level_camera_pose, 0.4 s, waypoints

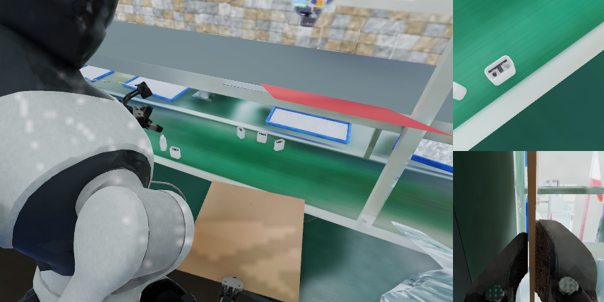R 22 776 357, 28 1 96, 0 -100 1, 3. L -270 576 879, 73 56 40, 49 -1 -87, 120. Camera 821, 0 64 77, 100 0 0
R506694339528501596500400501003 L432644470573556540549499413120

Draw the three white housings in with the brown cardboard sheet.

R509687365531507595502400506000
